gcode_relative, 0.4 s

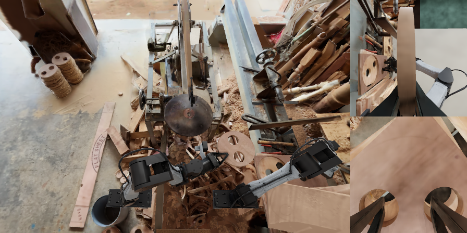R 158 -699 -104, -22 -28 -93, -78 63 -1, 62. L 172 -193 95, 45 -89 -2, 1 -2 100, 15. Camera -89 41 923, 49 0 -87, 1 -100 1

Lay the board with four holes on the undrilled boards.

T1 G91 G1 X-0.1 Y0.6 Z-0.5 A-0.1 B0.0 C0.0 S62.3
T2 G91 G1 X0.0 Y0.0 Z0.0 A0.0 B0.0 C0.0 S0.0
